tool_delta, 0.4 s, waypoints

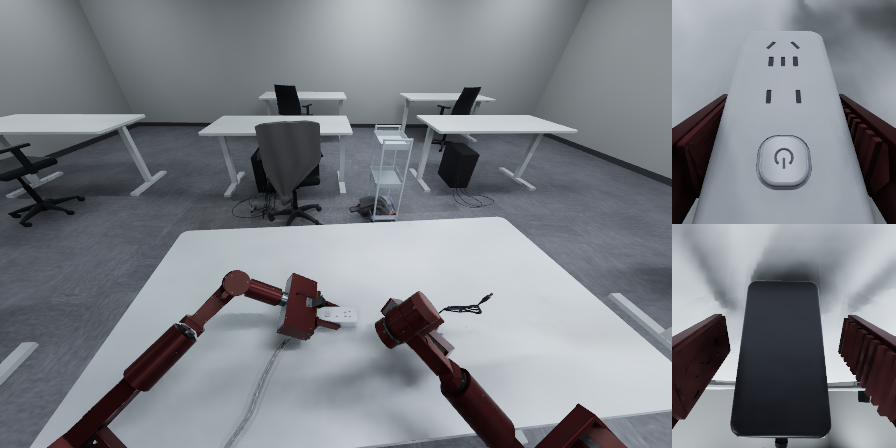R 266 616 337, 57 71 42, -60 0 80, 60. L 3 621 371, 85 53 1, 1 0 -100, 50. Base. Camera 639, 1 60 80, 100 -1 0

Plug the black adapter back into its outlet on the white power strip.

R500500500500500500494 L495502502500499500458 B500500500
